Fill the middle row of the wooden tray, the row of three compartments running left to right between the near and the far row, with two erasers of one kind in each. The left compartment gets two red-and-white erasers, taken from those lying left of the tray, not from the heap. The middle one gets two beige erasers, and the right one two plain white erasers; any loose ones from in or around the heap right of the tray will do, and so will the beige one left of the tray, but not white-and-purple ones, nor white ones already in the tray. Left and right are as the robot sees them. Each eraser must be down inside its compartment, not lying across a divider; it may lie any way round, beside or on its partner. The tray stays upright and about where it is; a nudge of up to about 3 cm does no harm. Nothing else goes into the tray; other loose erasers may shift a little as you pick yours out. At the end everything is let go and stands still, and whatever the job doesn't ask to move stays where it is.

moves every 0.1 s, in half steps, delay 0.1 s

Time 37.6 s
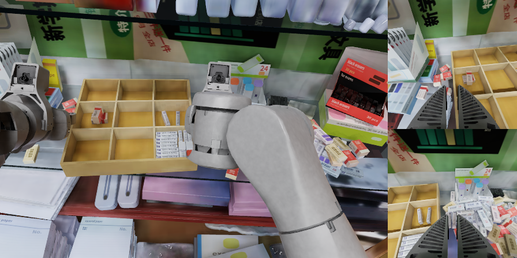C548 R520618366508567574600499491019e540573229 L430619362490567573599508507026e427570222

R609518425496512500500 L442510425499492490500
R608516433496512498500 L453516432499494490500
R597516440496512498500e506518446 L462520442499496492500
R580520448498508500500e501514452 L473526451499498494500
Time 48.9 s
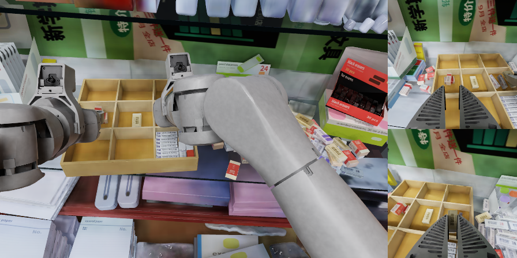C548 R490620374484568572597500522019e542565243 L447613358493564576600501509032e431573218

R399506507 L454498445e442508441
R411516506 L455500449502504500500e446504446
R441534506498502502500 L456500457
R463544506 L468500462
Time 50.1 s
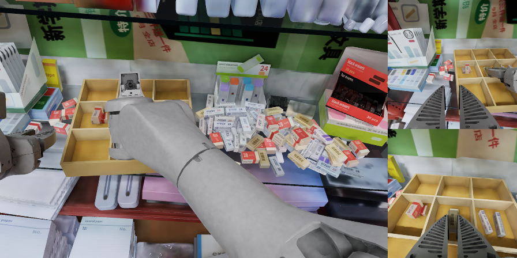C548 R470634377485569571598501520019e523551246 L430611343494562578600501507032e414574201

L510500497e489496495
L506500499
L508502499
L506502499
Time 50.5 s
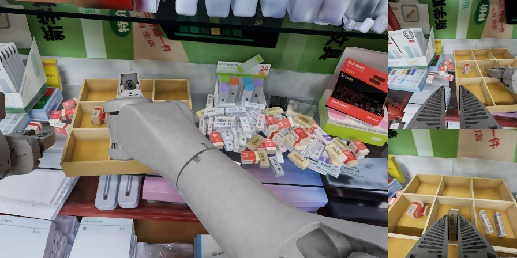C548 R470634377485568571598501520019e523551246 L430611343494562578600501507032e413574200

L504502498
hold
hold
hold
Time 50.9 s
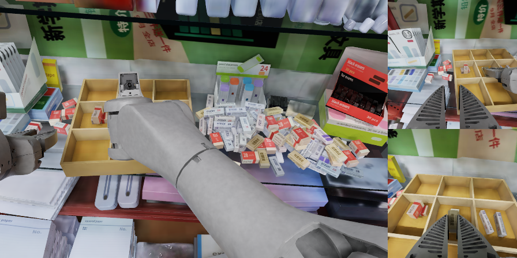C548 R470634377485568571598501520019e523551246 L431611343495562578600500506032e413574200

hold
R500500500500500500515
R500500500500500500515
R500500500500500500510
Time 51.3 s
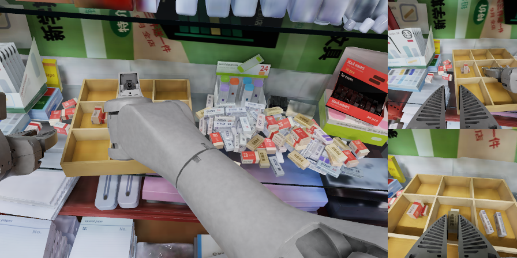C548 R470634377485568571598501520027e523551246 L431611343495562578600500506032e413574200

hold
hold
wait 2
R503480492
R504462482
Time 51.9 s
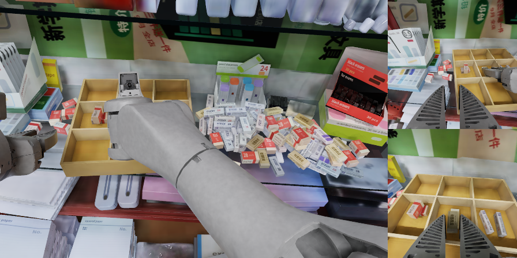C548 R469633377485568572598501520032e523552246 L431611342495562578600500506032e413574200

R520450462
R534444447500500500500
R562452430504498498500
R586470417504498498500
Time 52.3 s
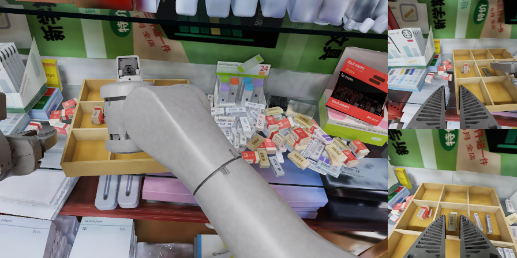C548 R473619371484566573598501520032e531562240 L431611342495562578600500506032e413574200

R595488418504500498500
R591496425504500498500
R577500436504500498500
R568500447
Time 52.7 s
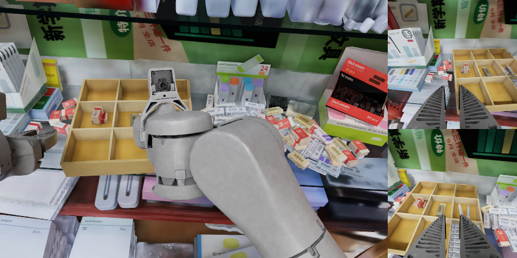C548 R488613357483563576598501521032e543575227 L431611342495562578600500506032e413574200

R551502457500500498500
R540502468502500498500e520516462
R522506480e509510475
R509510489
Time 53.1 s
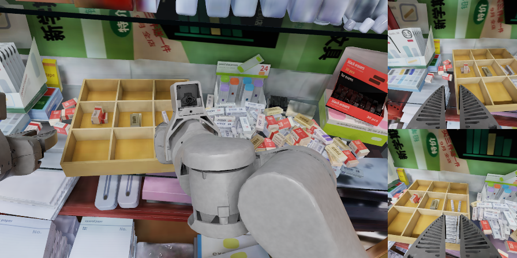C548 R497612350484561578598500521032e550579220 L431611342495562578600500506032e413574200

R505506494
R504504496
R504504496
R504506496
R504504498
hold
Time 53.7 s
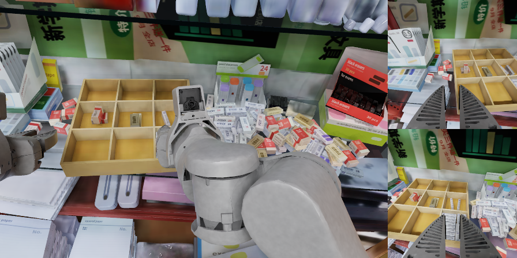C548 R498613350484561577598499521032e550580218 L431611342495562578600500506032e413574200

hold
hold
hold
hold
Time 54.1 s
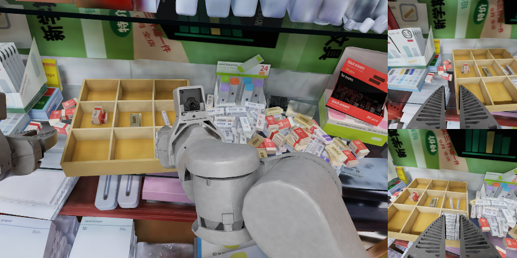C548 R498613349484561577598499521032e550580218 L431611342495562578600500506032e413574200

hold
hold
hold
hold
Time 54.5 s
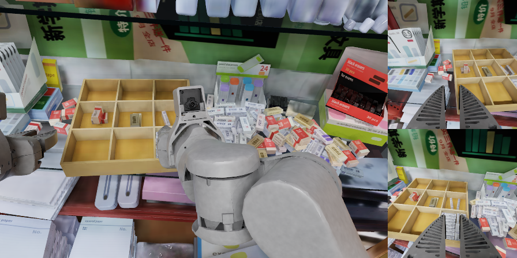C548 R498613349484561577598499521032e550580218 L431611342495562578600500506032e413574200

hold
hold
hold
hold
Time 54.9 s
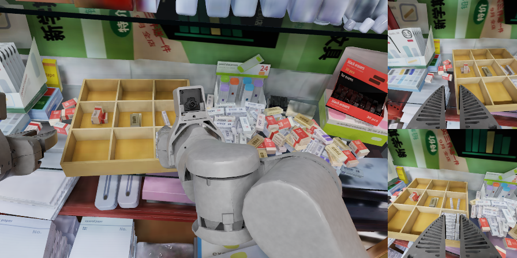C548 R498613349484561577598499521032e550580218 L431611342495562578600500506032e413574200

done
